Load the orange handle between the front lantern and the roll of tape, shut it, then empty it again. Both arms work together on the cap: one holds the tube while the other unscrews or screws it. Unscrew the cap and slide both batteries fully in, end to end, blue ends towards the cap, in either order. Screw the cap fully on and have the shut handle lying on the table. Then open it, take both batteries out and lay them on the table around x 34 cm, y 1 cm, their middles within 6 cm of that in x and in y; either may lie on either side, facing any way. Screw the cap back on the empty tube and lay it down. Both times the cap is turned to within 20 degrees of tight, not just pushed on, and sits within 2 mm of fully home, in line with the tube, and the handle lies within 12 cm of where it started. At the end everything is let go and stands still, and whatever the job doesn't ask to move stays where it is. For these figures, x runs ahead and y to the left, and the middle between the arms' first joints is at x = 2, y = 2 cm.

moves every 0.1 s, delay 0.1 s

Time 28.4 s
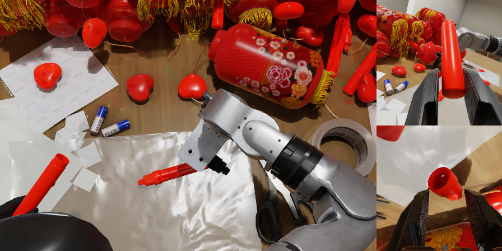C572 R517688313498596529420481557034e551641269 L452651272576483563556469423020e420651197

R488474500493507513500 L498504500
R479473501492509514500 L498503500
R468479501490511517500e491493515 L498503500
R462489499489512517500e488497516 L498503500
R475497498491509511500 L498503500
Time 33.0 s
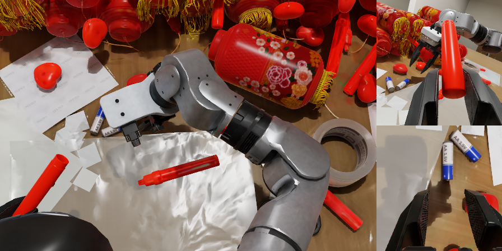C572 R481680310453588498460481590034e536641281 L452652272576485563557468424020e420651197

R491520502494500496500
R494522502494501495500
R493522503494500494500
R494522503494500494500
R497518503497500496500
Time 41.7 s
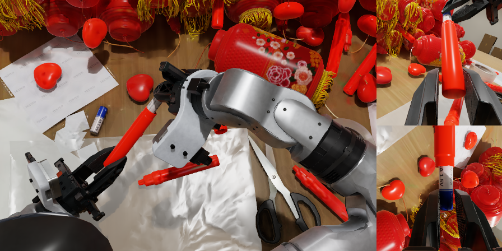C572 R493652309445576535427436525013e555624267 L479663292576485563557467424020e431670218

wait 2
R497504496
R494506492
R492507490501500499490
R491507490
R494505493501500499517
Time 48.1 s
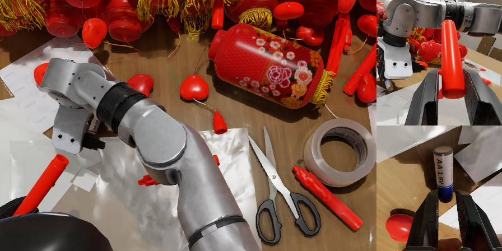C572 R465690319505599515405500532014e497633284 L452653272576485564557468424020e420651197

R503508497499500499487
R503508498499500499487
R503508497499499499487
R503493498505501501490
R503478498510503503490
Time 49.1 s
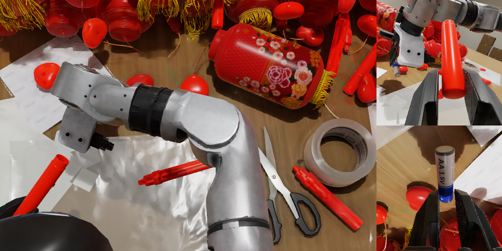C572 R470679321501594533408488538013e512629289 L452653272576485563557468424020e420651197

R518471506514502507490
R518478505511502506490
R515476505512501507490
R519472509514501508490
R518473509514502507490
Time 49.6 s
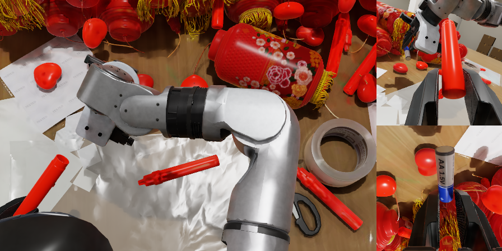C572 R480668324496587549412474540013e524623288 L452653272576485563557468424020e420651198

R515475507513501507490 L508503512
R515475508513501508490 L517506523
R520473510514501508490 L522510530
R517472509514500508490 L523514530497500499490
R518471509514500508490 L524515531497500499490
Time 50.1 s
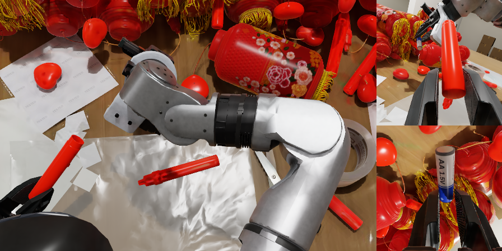C572 R490658328491576564418458538013e537620284 L457654280576483563557470423020e419657205

R518472509514501509490 L524515530
R509479502514500509490 L525515530
R500486495514500509490 L525515530
R496489492514500508490 L523513529
R497490496511501506490 L516510519
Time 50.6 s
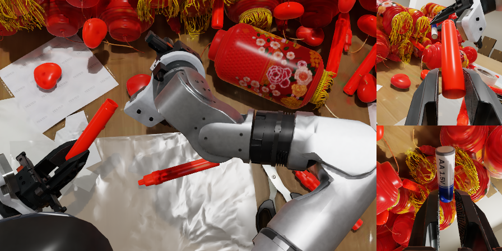C572 R496651329484562577424442531013e545619279 L467658295576483563556468424020e423666219

R498492499506500503490 L514508515
R499495501503500501490 L513506514
R499497501 L513504515
R499497501 L511504513
R499497501 L510503510
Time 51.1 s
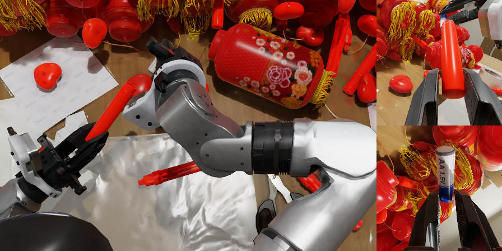C572 R496650328483557580427438528013e546620278 L472662302576485564557467425020e427669227

R499497501 L509501508
R499497501 L507499507
R499497501 L506498506
R499497501 L506498506
R499498500 L507497506
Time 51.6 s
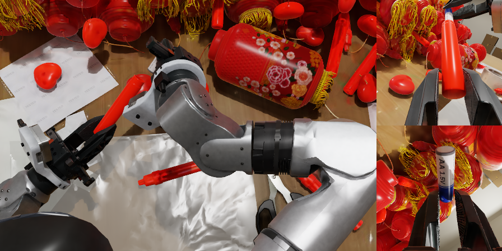C572 R496649328483556581427438528013e546620278 L474664305576486564557466425020e428670230

L507497506
L506497504
L505496502
L504495501
L504495501
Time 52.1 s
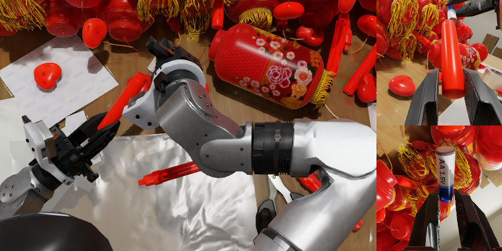C572 R496649328483556581427438527013e545620278 L476664307576486564557466425020e429670232

L504495501
L503495501
L504494501
L504494500
L504494500
L504494500
L503494500
L504494500
L503495500
L503495501
L503495501
L503496500
L502496500
L502496500
R500502503498501502490 L502496500
R501505506497503504490 L502496500
R499506503497502503490 L502496500
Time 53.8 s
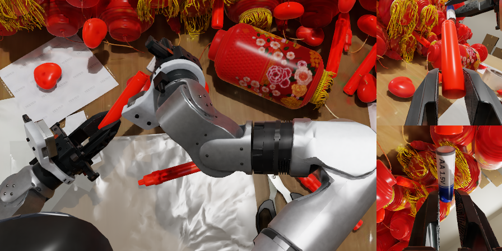C572 R496649329482556581428437528013e545620279 L476664307576486564557466425020e429670232

R498507499498502502490 L502496500
R497505497 L502496500
R497505496 L502497500
R497505495 L502498500
R497505495 L502499500
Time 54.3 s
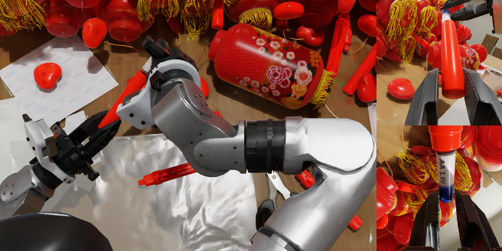C572 R494651328483557581430435530013e544622280 L476663307576485563557467425020e429670232

R498504496
R498504496
R498504497
R497504497498498499490
R497504497498498499490
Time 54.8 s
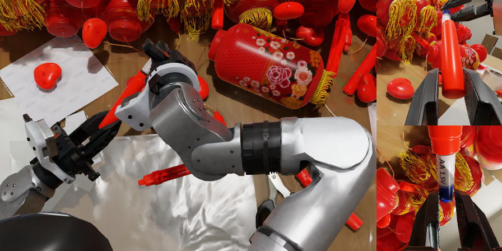C572 R494651328484556581431435531013e543622280 L476663307576485563556467424020e430670232

R497504497498498499490
R498504497
R498504497
R497504497
R497504497
R497504497
R497504497
R497504497
R497504497
R499502500
R502501502
R501500501499497499490
R500500499499496499490
R497502496
R496504494
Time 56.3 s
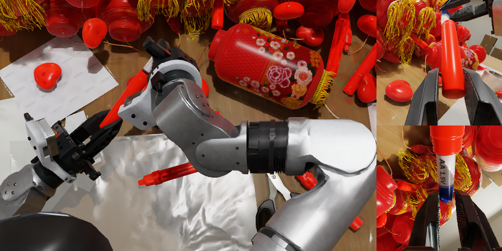C572 R495650328482556581429436529013e544621279 L477663307576484563556467424020e430670233

R495505494
R493506493
R491508492
R490508491
R492507492
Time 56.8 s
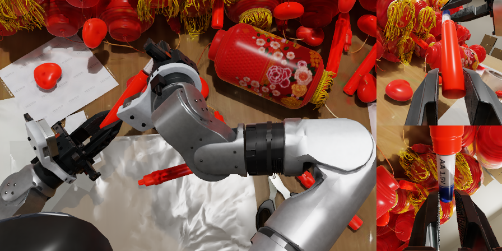C572 R495650328484555582430435530013e544622280 L477663307576484563556467424020e430670233

R493506493498497499490
R493506493498496499490
R493506494498496499490
R492506494498496499490
R492506494498496499490
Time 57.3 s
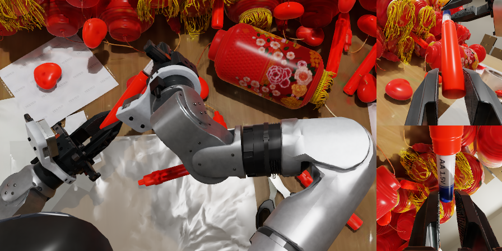C572 R495650328485555582431435531013e543622280 L477663307576485563556467424020e430670232

R493506494498496499490
R493506494498496499490
R493506494498496499490
R493506494498496499490
R493506494498496499490
R493506494498496499490
R493505494498496499490
R502502500
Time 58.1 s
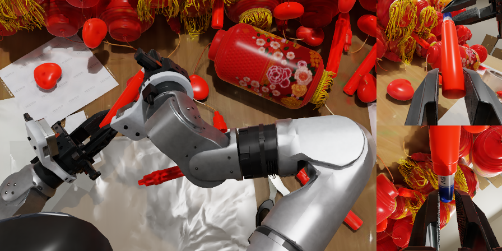C572 R491652325480557580428436527013e542623281 L476663307576485563557467425020e430670233

R504501502
R504500502
R504501502
R504501502
R504500502
R504500502
R504500502
R504500502
R504500502
R504500502
R503501502
R502501501
R502501501
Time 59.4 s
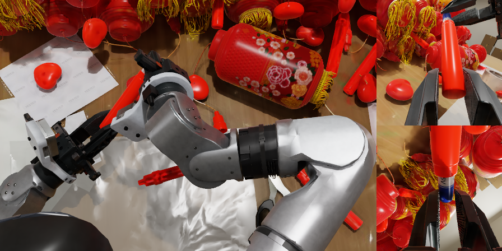C572 R491652325480557580428436528013e542623281 L477663307576485563556467424020e430670233

hold
R499503498500503499490
R497505495501504498490
R496505493502505498490
R496504493503505498490
R497503495502504498517 L500498500
R500501498501502499517
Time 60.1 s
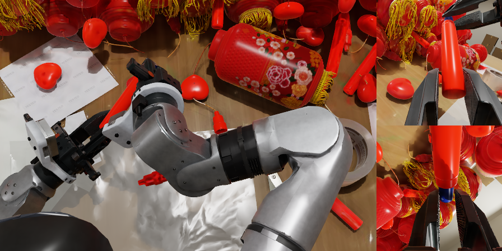C572 R490654323486556582429437531015e537624284 L476664307576485563556467424020e430670232

R502500500501501499513
hold
hold
hold
hold
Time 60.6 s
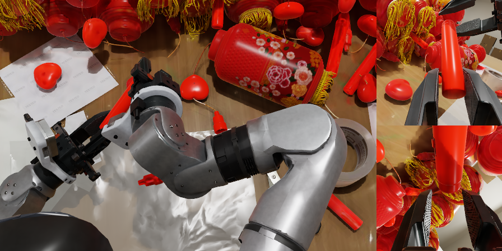C572 R490654323488555583428438532029e537624284 L477663307576484563556467424020e430670232

R506493504494496496512
R514488508488492492512
R519497502483489490506
R515509495481486491500
R514519490481485491500
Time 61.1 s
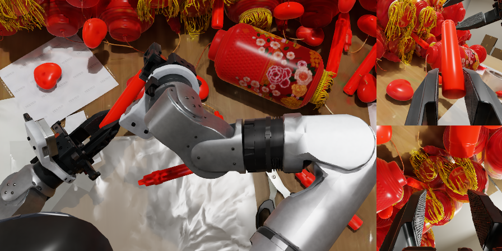C572 R496651325488565575421449532041e544618279 L476663307576485563556467424020e430670233

R513523488482486491500
R511525486482485492500
R512527485482486493500
R514528485482486493500
R515528485482486494500
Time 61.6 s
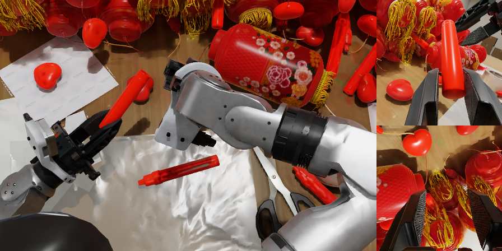C572 R503660321485582555408468524041e550615274 L476663307576485563556467424020e430670233

R515527485482486494500
R515527485481486495500
R515526485482485496500
R515526484482485497500
R514524485483486498500
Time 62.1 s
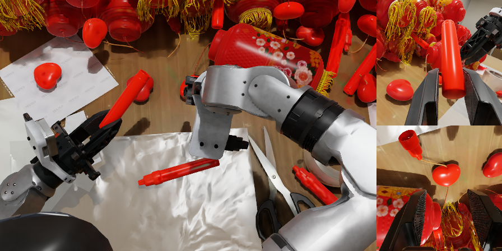C572 R510671315485594530402482508041e550616274 L476663307576485563556467424020e430670233

R513520487485488498500
R512516490488491499500
R508510493492495500500
R506508494494496500500
R504508494494496501500
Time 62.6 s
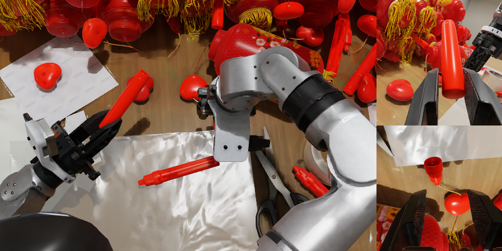C572 R514678312485598511401485496041e547618276 L476663307576485563556467424020e430670233

R504508494494496501500
R505507495494497501500
R504506495494497501500
R503505495495498501500
R503505495496498501500
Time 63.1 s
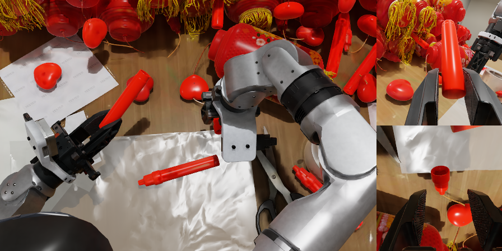C572 R516681310485599504402486490041e546620278 L476663307576485563556467424020e430670233

R503505495496498501500
R502504496496499501500
R500502498e500506501
R500501498
hold
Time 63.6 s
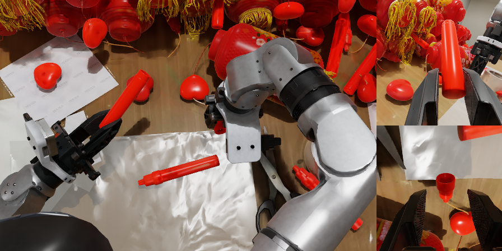C572 R517683309486599499402486487041e545621279 L476663307576485563556467424020e430670233

R498497500
hold
hold
R498499499
R498499499
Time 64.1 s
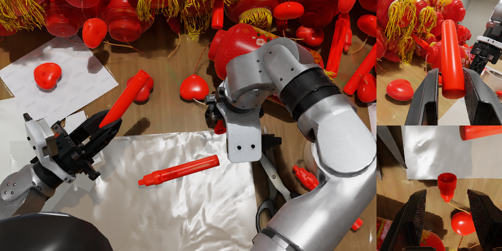C572 R518683309486599500402486487041e545622279 L476663307576485563556467424020e430670233

R498499499
R498499499
R499499499
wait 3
R498506500503499501500
R497512501506498502500
R496516503509496501500
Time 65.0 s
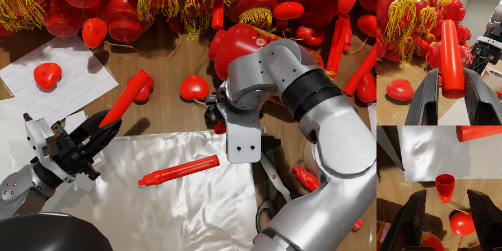C572 R517684309484599500402484488041e546622278 L476663307576485563556467424020e430670233

R496516506510496500500
R496513506507497500500
R498510505504498500500
R499506503
R499505502
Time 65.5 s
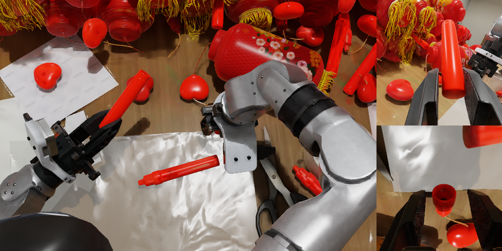C572 R515689309482598507403483483041e547625277 L476663307576485563556467424020e430670233

R500505501500500499460
R501505500500500499460
R500504498499499499474
R501504498499499499476
R501504498499499499476
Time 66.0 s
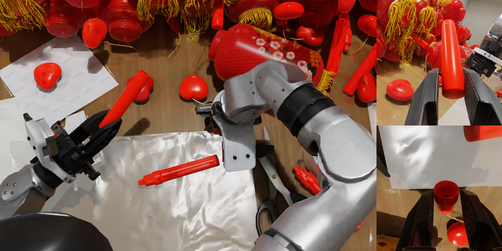C572 R515690310482598508403483483024e547625277 L476663307576485563556467424020e430670233

R501504498500499499476
R500492498501502502490
R500481500502505504490
R498480501503510510490
R492485504505512514490
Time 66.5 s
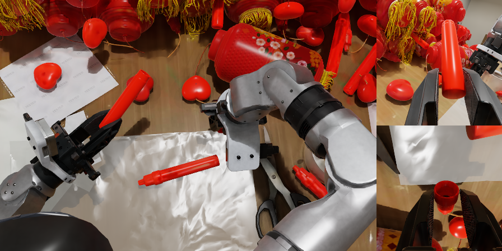C572 R517686310480598511403482487024e549624275 L476663307576485563556467424020e430670233

R492491505507515516490
R491492507508515517490
R492493508508516517490
R492493508508515517490
R493493508508516517490
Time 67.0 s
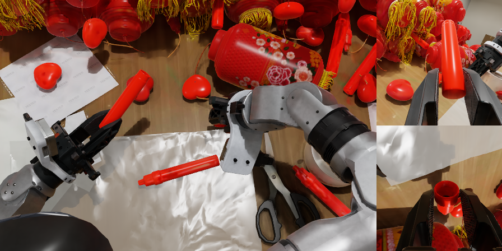C572 R515683312463590525408461507024e555622268 L476663307576485563556467424020e429670233

R493493508508516517490
R493493508508516517490 L505502497492502502490
R494494508508516517490 L510505494485504503490
R495494508508516517490 L514506490480505503490
R496494508508516517490 L516507489479506502490
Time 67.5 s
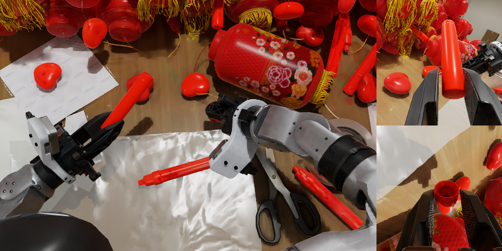C572 R513682315451575544425438524024e558622263 L478664306577493563556460427020e428669233

R497494508508517516490 L516507489478506503490
R498495507507517516490 L516507489478506503490
R498496506507517516490e503513494 L515508489478506503490
R498497506507516516490e503516495 L515509490478506503490
R496492508508516516490 L517511491478506502490
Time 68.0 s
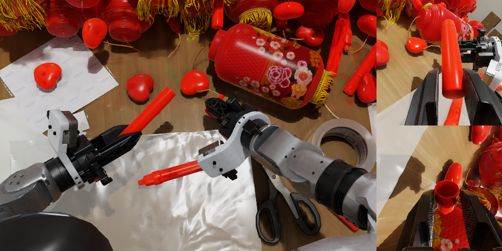C572 R512682317449559563450420534024e559625261 L485667302582516555553441438020e426668238

R496488511510515515490 L517513492479506502490
R498494505506511510490 L511513495484504502490
R500496503504508507490 L509512498490502501490
R499496502503505505490 L508511500495500500490
R498498500503504505490 L508511502
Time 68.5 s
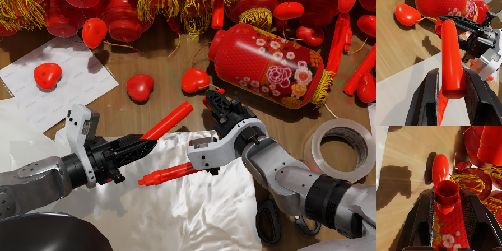C572 R512679320454544577472410534024e559630260 L490671300585529545551430449020e429667244

R498498500502504504490 L506509503
R498499499502503504490 L505508503498500500490
R497498499502502503490 L505507502
R498499499 L504505502
R498498499501501502490 L504504502
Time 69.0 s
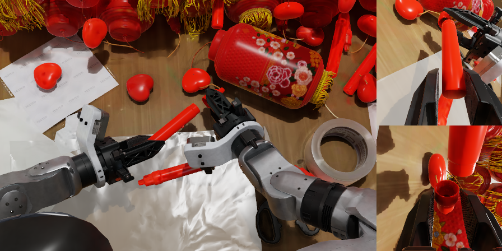C572 R511679321456540581479408533024e559632260 L493674301584531544551429451020e431668244

R497499499501502503490 L505505502
R498499499501502503490 L505504502
R498499498 L503503501
R498499498 L502501501
R497499498
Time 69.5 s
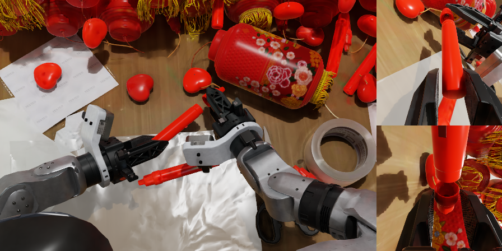C572 R511679321458538582483407533024e559633260 L494676301584531544551429451020e432668245

R497499498
R497499498
R497499498
R497499498
R497499498
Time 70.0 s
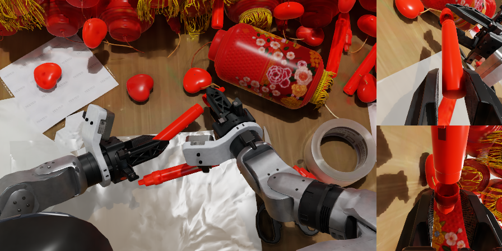C572 R512679321458538583483407533024e559633260 L494676302584531544551429451020e432668245

R497499498
R498499498
R498500498
R498500498
R499500498
R499500498
R499500498
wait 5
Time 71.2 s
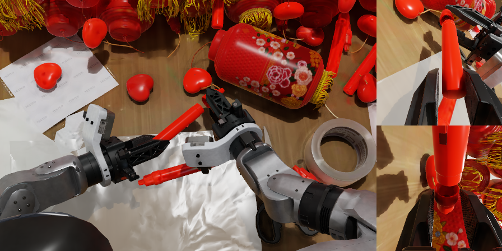C572 R511679321458538582483407534024e559633260 L494676302585530544551429451020e432668245

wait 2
R497498497500501500490
R494497495499502501490
R491497492
R489499491
R489501490
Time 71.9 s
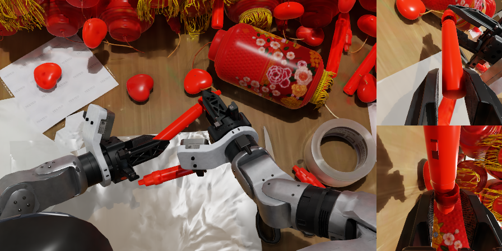C572 R510678319459538583484407534024e559634260 L494676302585530544551429451020e432668245

R487500489
R491500493497499497490 L499502500505501505490
R491501494494497496490 L499502501511501510490
R491500495492496495490 L499500502517501514490
R491499495491496495490 L498500502518501515490
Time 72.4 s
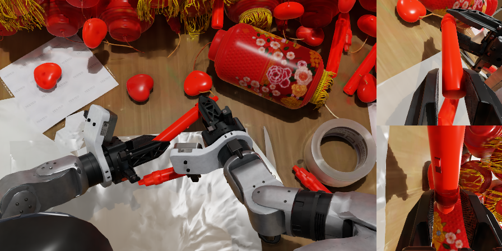C572 R509678317464544582480410539024e558635261 L494676301583532545554436445020e431668245

R491500496491496495490 L499500501518501515490
R492501496490497495490 L499501501518501515490
R493502496490497494490 L498502501518501515490
R494501496490497494490 L498501501518501515490
R494501496491497494490 L499501502518501515490
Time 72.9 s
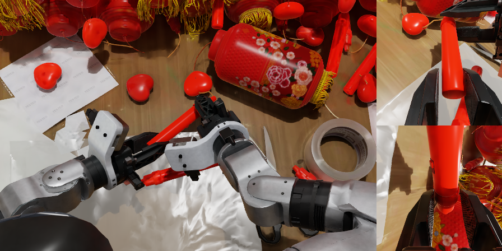C572 R508678316467558575470419550024e557632263 L494676302577537552563465431020e429666246

R495501496491497494490 L499501502518501515490
R494501496491497494490 L498502502518501515490
R493501497491497494490 L497502501518501515490
R493501497491497494490 L497502502518501515490
R493501497491497494490 L497502502518501516490
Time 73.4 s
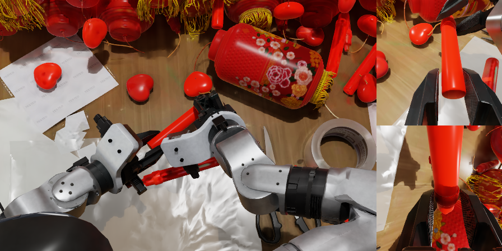C572 R508678316474570566461430560024e556629267 L494676302571539559565498424020e427665247

R494501497490497493490 L497501502518501516490
R494501497490496493490 L497501502518500515490
R494502497490496493490 L497501502518500515490
R495502497491496493490e494503508 L497501502518501515490
R495502497491497493490e493503509 L497501502518501516490
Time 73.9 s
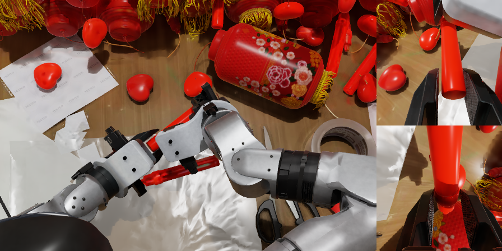C572 R508679316482581555453443568025e553628271 L494677302564537567560532426020e426663249

R495499499492497493490 L497499503519500515490
R495499500491497493490 L496499504519500515490
R496501498490496493490 L497500502519501516490
R498501500493497496490 L497500502513500511490
R500501502497498498490 L497500502506499505490
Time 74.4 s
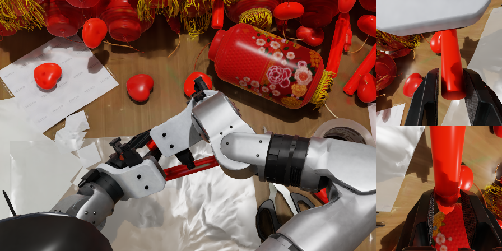C572 R508679316490589545446457573025e550628274 L493677303557532575548561437020e425661252

R502500504 L497500501
R503499506 L497499502
R504499506 L497499502
R506498507 L498498502
R506498507 L498498502
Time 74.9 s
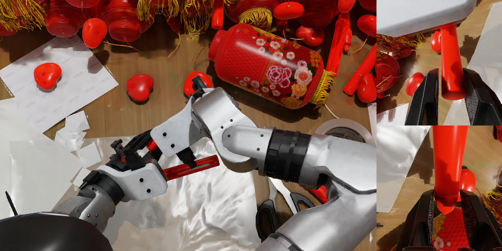C572 R508680316489590541443460572025e550627274 L493677303557533576546564438020e425661252

R506497507 L498498502
R506497507 L498498502
R506497506502503500490 L498498502
R506497506502503499490 L498498502
R506497506502503499490 L498498502
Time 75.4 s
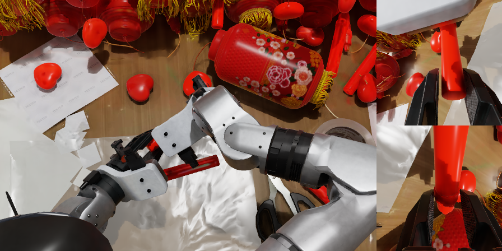C572 R508680316488591541443460572025e550627274 L493677303557533576546564438020e425661252

R506497507502503499490 L498498502
R506497507502503499490 L498498502
R506497506502503499490 L498498502
R506497506502503499490 L498498501
R506497506501503499490 L499498501
R506497506501503499490 L499498501
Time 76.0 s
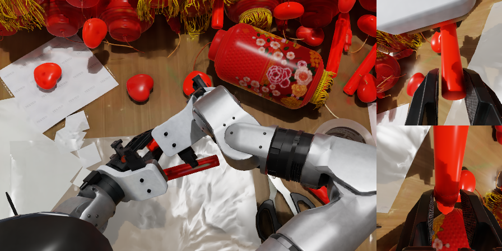C572 R508680316487590541443460571025e550627274 L493677303556532576546564439020e425661252

R506497506501503499490 L499498501
R506497506501503499490 L499498501
R507497506501503499490
R507498505501503499490
R507497505502503499490
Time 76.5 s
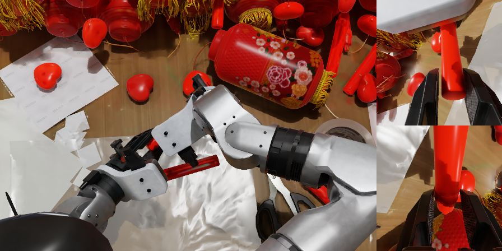C572 R508680316487590541442460571025e550627274 L493677303556532576546565439020e425661252

R507498505502504499490
R506498505501504499490
R506498506501503499490
R506498506501503499490
R507498506501503498490
